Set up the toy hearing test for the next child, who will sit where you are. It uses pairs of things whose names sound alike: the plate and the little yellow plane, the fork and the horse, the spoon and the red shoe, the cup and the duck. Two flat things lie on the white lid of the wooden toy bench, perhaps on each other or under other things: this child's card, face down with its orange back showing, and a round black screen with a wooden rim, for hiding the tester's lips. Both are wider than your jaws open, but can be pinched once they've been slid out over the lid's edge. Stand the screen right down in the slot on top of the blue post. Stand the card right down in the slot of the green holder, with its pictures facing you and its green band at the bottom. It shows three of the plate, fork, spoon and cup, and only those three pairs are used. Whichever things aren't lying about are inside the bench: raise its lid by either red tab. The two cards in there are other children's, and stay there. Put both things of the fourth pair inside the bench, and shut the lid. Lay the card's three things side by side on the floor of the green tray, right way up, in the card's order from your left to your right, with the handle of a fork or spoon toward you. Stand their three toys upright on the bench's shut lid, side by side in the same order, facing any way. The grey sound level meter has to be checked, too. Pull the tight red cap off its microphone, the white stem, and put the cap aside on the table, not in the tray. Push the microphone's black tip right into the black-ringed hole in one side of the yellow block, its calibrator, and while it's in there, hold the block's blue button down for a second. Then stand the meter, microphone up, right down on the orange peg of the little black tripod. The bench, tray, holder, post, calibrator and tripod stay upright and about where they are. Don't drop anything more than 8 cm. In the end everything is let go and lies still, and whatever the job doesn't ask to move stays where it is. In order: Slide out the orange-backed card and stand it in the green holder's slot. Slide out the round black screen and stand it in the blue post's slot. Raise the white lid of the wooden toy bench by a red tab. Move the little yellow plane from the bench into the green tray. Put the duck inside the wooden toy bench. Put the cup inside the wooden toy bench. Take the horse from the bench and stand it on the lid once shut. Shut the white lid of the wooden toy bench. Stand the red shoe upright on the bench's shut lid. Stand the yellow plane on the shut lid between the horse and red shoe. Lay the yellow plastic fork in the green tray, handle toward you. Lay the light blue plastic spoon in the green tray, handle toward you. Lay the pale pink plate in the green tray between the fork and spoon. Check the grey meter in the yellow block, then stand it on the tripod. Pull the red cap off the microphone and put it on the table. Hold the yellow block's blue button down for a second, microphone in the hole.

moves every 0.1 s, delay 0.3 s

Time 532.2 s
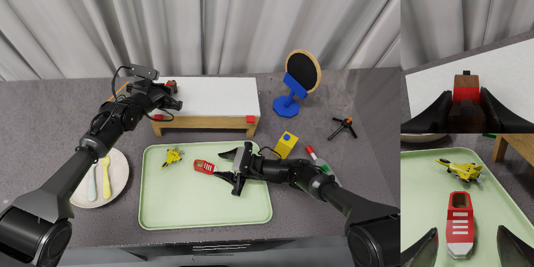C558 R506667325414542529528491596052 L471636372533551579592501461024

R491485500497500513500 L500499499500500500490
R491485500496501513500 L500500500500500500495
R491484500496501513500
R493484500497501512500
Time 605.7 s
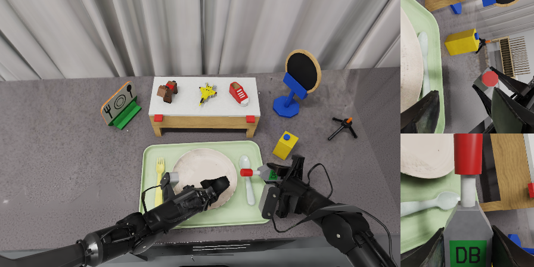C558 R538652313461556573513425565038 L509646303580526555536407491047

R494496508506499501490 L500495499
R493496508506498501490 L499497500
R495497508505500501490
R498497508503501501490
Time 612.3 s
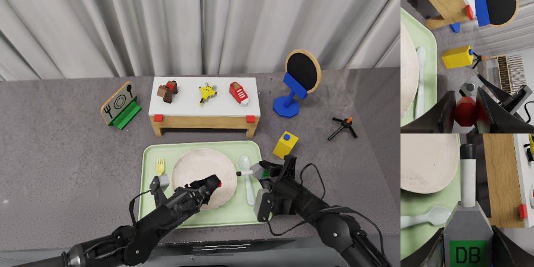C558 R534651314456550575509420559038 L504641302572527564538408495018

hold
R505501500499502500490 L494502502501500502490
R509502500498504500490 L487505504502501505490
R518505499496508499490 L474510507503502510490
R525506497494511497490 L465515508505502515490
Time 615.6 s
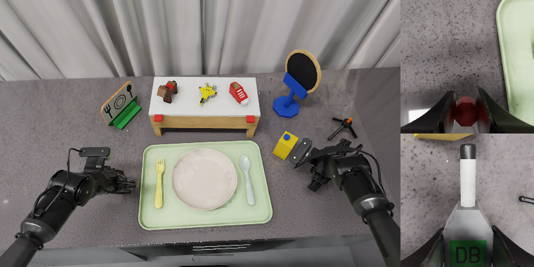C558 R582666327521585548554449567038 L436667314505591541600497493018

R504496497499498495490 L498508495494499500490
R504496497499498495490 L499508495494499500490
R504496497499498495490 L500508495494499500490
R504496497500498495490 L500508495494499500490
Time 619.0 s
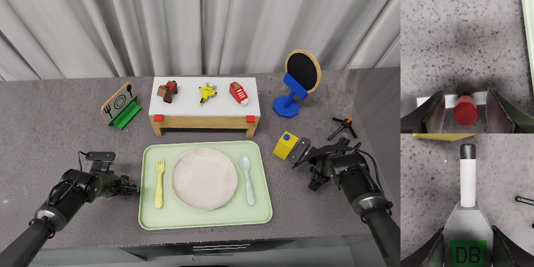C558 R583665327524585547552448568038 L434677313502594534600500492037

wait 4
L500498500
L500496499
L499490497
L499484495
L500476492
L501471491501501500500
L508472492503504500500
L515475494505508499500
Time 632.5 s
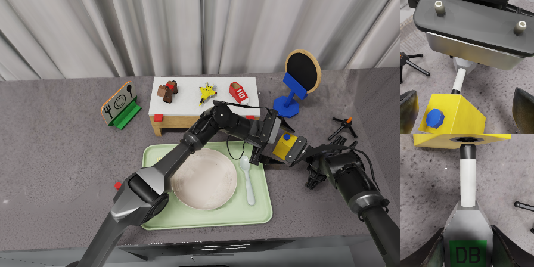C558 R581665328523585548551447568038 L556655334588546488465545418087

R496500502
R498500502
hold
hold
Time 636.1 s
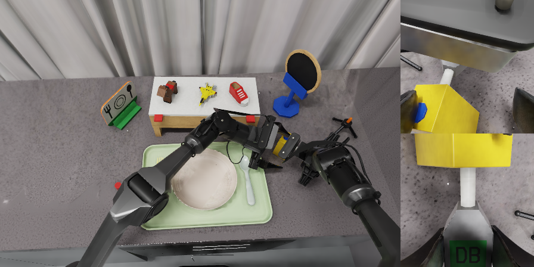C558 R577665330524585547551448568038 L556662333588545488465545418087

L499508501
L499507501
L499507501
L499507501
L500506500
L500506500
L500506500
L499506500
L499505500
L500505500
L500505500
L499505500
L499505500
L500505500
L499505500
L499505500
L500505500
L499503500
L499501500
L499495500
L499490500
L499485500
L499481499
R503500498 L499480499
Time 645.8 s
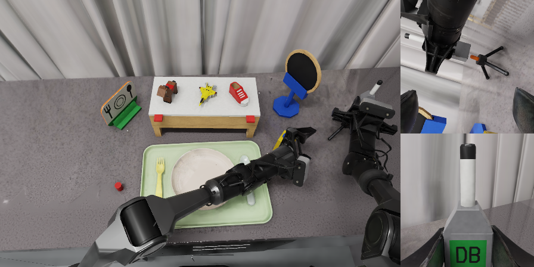C558 R614639363540504592592497460038 L569648333585513551509592462087

R498485499506500498490
R499494499503500499490
R500503499
R500508499
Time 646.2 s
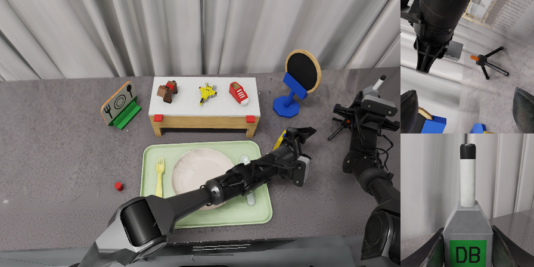C558 R613633364540497592592498460038 L569648333585513551509592462087

R500512499
R500517500
R500518500
R499518500
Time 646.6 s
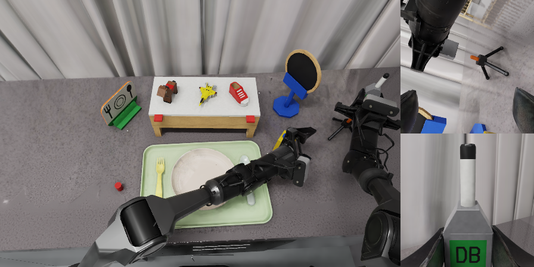C558 R613632363540494592592499460038 L569648333585513551509592462087

R499514500
R499511500
R499509500
R499508500
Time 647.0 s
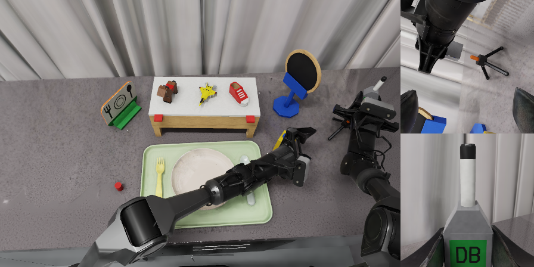C558 R614634363540494591592499460038 L569648333585513551509592462087

R499509500
R500508500
R500505500
hold
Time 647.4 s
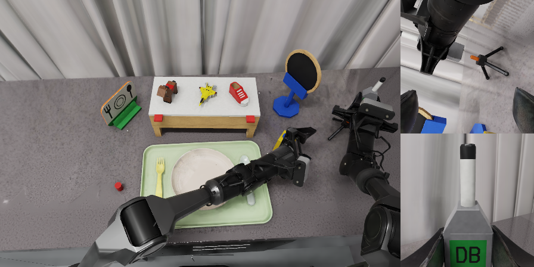C558 R613635363540494592592499460038 L569648333585513551509592462087

hold
hold
R501501499
R502502498
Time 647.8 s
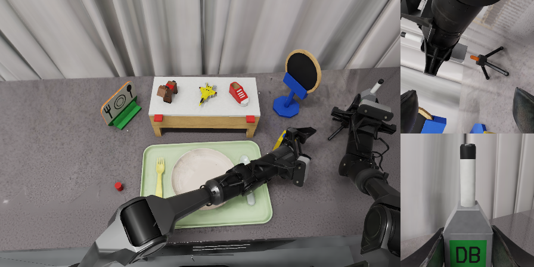C558 R613637363540495592592499460038 L569648333585513551509592462087

R502504498500499501490
R503505498500499502490
R503504498
R503504498499499501490
R503502499
R503501499
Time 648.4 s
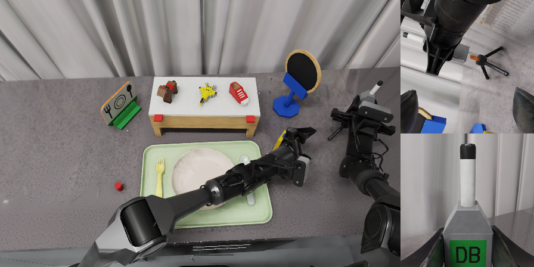C558 R613639363539497592592501461038 L569648333585513551508592462087

R503502499
R503503499
R503505499
R502507500
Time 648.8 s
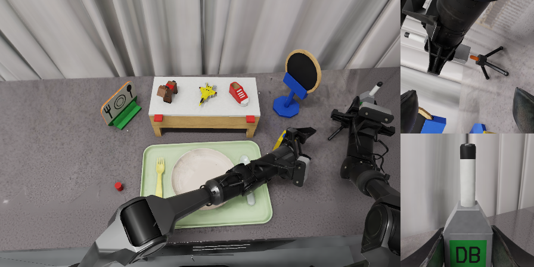C558 R613639363538497593593501462038 L569648333585513551508592462087

R502509500
R501510500
R501511500
R501512499
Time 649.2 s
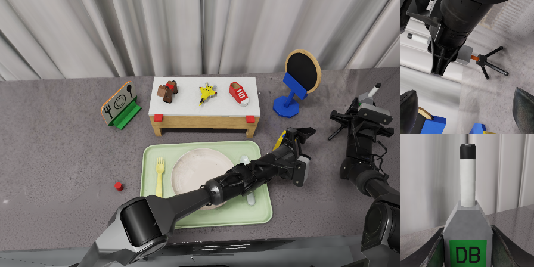C558 R613641363538497593593501462038 L569648333585513551508592462087

R501509499
R501507499
R501509500
R501508500
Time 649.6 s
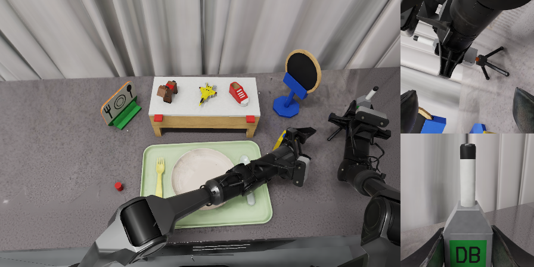C558 R614644363538497593593501462038 L569648333585513551508592462087

R501508500
R500508500
R500508499
R501507499
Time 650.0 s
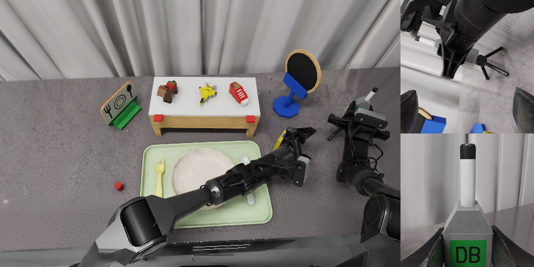C558 R614644363538496593593501462038 L569648333585513551508592462087

R501507499
R501507499
R501506499
R500506499
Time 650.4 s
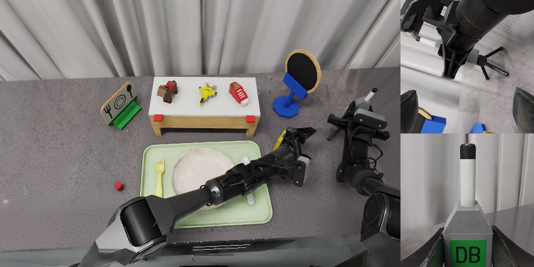C558 R614645363538495592593501462038 L569648333585513551508592462087

R500506499
R500505500
R500505500
R500505500
R500505500
R500505500
R500504500
R500504500
R500504500
R500504500
R500504500
R500503500
R500503500
R500503500
R500503500
R500503500
R500503500
R500503500
R500503500
R500503500
R500502500
R500502500
R500503500
R500503499
R500504499
R499505499
R499505498
R499506498
R499506498
R500505499
R500505499
R500505499
R500505499
R500505499
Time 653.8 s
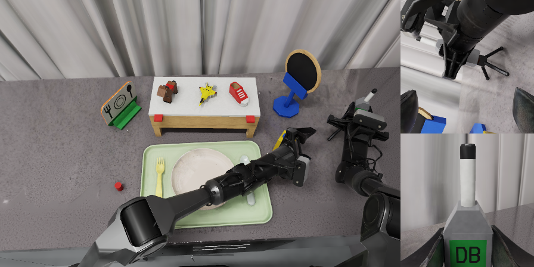C558 R613645363538495592593501462038 L569648333585513551508592462087

R500504499
R500504500
R500503500
R500503500
R500503500
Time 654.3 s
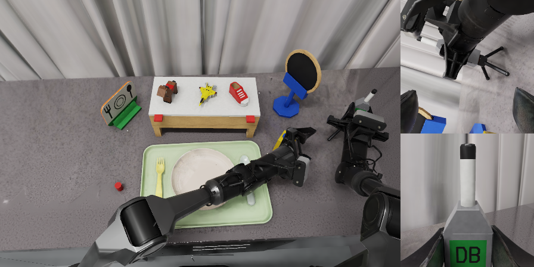C558 R613645362538495592593501462038 L569648333585513551508592462087

R500503500
R500503500
R500502500
R500502500
R500502500
hold
R500502500
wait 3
R500502500500500500514
hold
hold
R501473502508500497490
R501455505514499494490
R501457504513500495495
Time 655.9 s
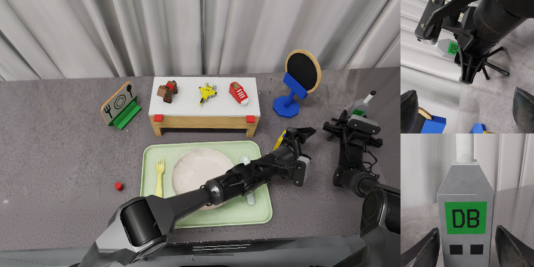C558 R613657361538507592592501462050 L569648333585513551509592462087

R501467502511500496500
R501481500506500497500
R500492500503500499500
R501498500501500500518
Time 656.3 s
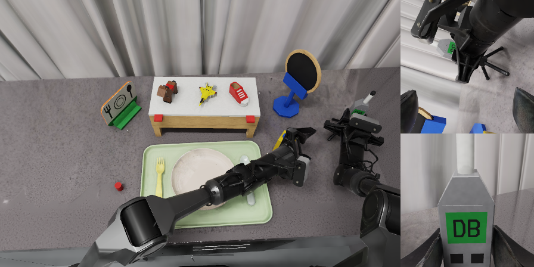C558 R613651362538501593593501462041 L569648333585513551509592462087

R501499500500500500518
R501500500500500500509
hold
hold
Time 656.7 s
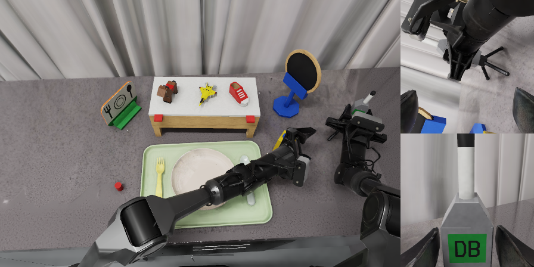C558 R613648362538497593593501462054 L569648333585513551509592462087

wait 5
R498500498 L492499501497499501500
R498501497 L484499501495499502500
R496501493 L471498499490497503500
R495502490 L461497498487496504500
R495503489 L461498499487496505500
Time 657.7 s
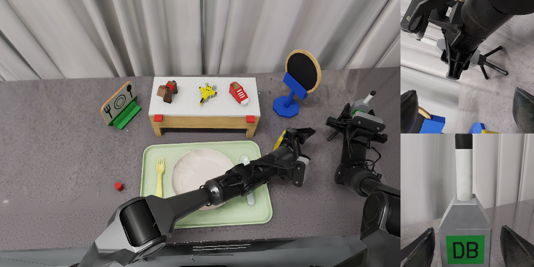C558 R614647362538497592592501462058 L568648332585515551508591460087

R494503488 L459500499485495504500
R493504486 L457503498485494504500
R493504484 L455506497485493505500
R494504489 L469507499489495504500
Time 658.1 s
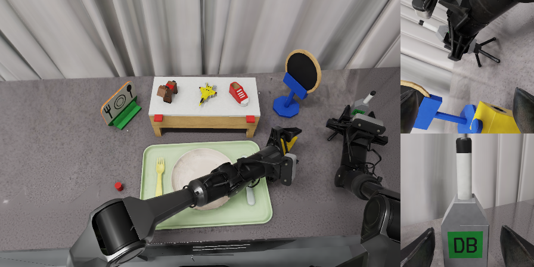C558 R612647359538496592592501462058 L556645330582524552508586449087

R492504487498500501500 L469509499488495503500
R489504483496499501500 L464511498487494504500
R486505479495499502500 L456512497485493504500
R489509485494499502500 L468511499489495504500
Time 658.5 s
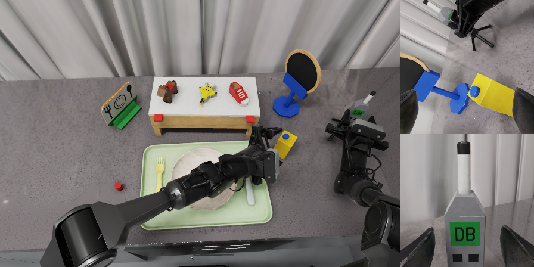C558 R611646356538496592592501462058 L545643328579530553509580441087

R485510484491499503500 L468512499489494503500
R481510481488498504500 L464514497487493503500
R477510476485498504500 L457516496485491503500
R484513483488499503500 L470516499488493503500
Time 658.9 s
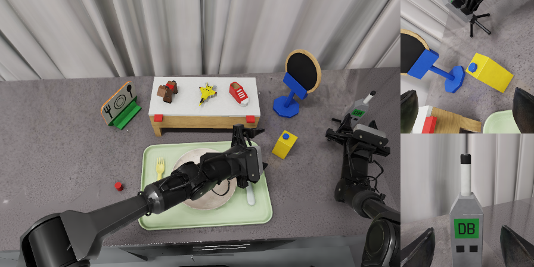C558 R607644349537498593593500463058 L532641326575536555513573433087

R483514482487498504500 L469516499488492503500
R480514480486497505500 L465518498487492504500
R475514475483495505500 L457519497486490504500
R482516483486496504500 L469519499489493504500
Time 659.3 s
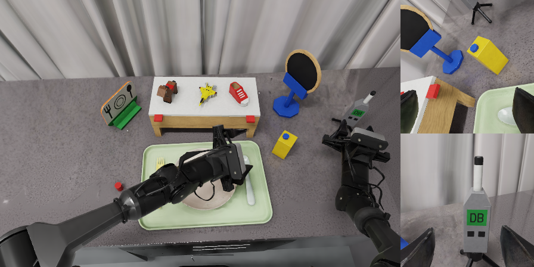C558 R601642342535507593594499465058 L521639324572541556521564426087

R482518483486496504512 L469520499488492503500
R478517480485495504512 L465521498487491503500
R474516476483494505506 L458522497485488503500
R481518484486495504500 L471522499488491504500
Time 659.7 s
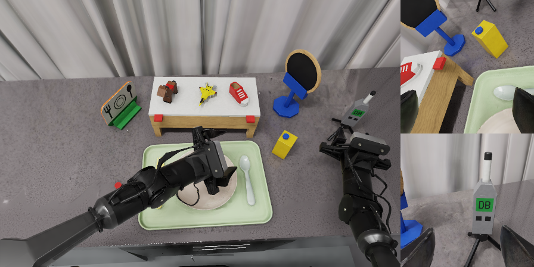C558 R596640336531516594595498468061 L510638322568544558527558424087

R481517485486494504509 L470522499488491503500
R478513482485493504509 L465523499488490504500
R474512479484492505505 L459524498487488503500
R472513477482490504510 L458524497486486501505
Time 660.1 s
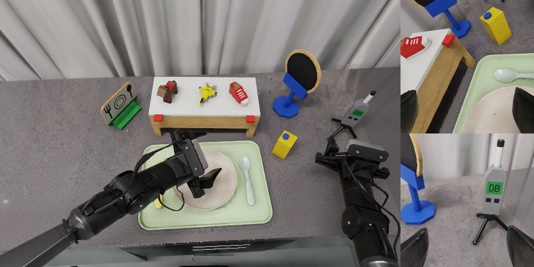C558 R589639327525527593597498474075 L498636320564547561538550422087

R471513476480489504510 L457524497486485501505
R472514478480489504505 L460524498486486502500
R472514478480489505509 L459525499486486502500
R473515478480489505509 L458525499486485502500
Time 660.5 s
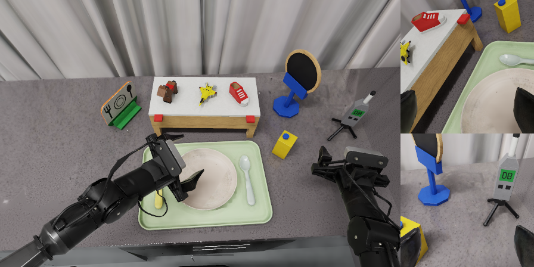C558 R581637318517538591599497483088 L484635317557549566552540424091

R475515481481489505500 L464526499487486502500
R479516487483491504500 L463526498486485500500
R483516491484493504500 L460526499486483500500
R488516495487495504500 L467527500487486502500
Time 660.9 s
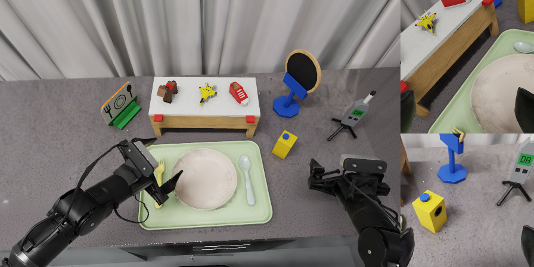C558 R574635310507550586600497494096 L471634314550550570565532431091

R492517498489496504500 L466526500487485500500
R495518501490497503500 L462526500487483500500
R495517503491498503500 L470526501487486501500
R495517504491498504500 L469526501487484500505
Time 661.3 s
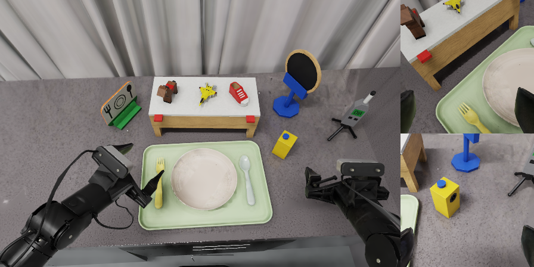C558 R570634307503554584600497499096 L461633312543551575576525440091

R496517504492499504500 L464526501486482499505
R497515503492499503500 L472527503487486501500
R498511502495499502500 L470527502487485501500
R498507501497499501500 L468526501486483499500
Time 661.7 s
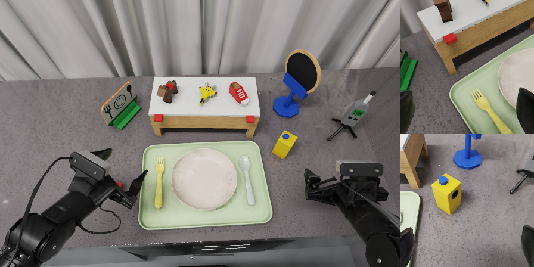C558 R570635306501556583600497500096 L450633310534550580587517453095

R499503501 L463526501486479498500
R500502500 L465526501486480498500
L472526503486484499500
L475526504486486500500
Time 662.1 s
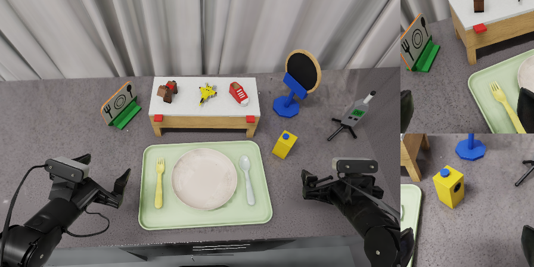C558 R569638307500560580600499501096 L439632308522551583594510469096

L479525504486488500500
L482524504487490500500
L485523505487491501500
L487522506488493501500
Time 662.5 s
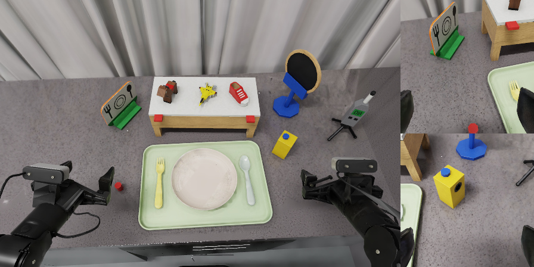C558 R569638307499560580600499501096 L430633307509552585599503487096

L489522506488494501500
L488521506488494502500
L489521506488494501500
L489521506488494501500
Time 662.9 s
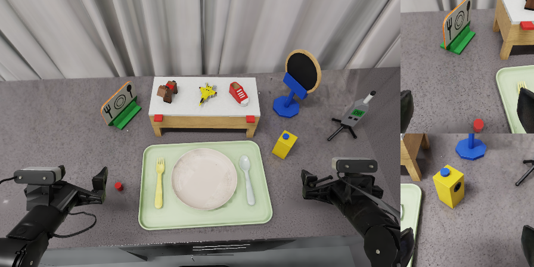C558 R569638307500560580600499501096 L426633306504553584600500495096

L491521507488495501500
L493520507489497502500
L495521507489498502500
L496521508489498502500
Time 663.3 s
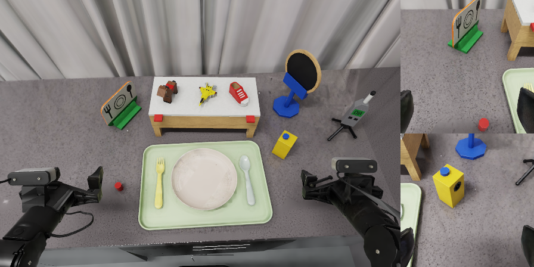C558 R569639307500561580600499501096 L424633305501554584600499499096

L496521508489499502500
L496521508488499502500
L497518506490499502500
L499515506492500502500
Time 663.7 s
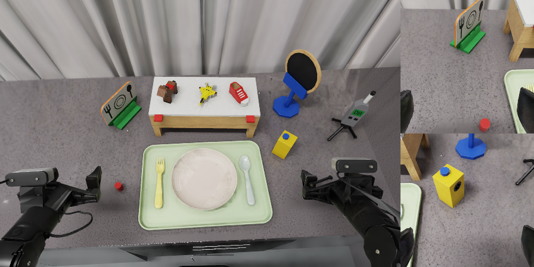C558 R569639307500561580600499501096 L423633305500554584600499500096

L500511504495500501500
L500506503497500501500
L500503501
hold
